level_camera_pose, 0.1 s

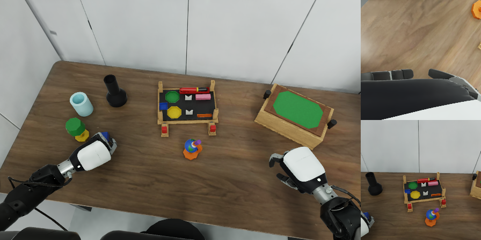R 302 749 233, -35 93 8, -51 -26 82, 25, tips -55 131 169, -52 173 165, -39 119 98, -57 126 97, -77 128 95. L -276 817 362, -10 71 70, 99 0 14, 40, tips 58 124 171, 53 184 164, 41 124 102, 57 127 101, 77 129 98. Camera 846, 0 88 48, 100 0 0
R576687308465593508449474582025t500500500i500500500m500500500r500500500l500500500 L431704341490571570599500514040t500500500i500500500m500500500r500500500l500500500

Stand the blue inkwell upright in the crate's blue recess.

R576687308464593508449474582031t500501500i500499500 L431706342490570570599500513048
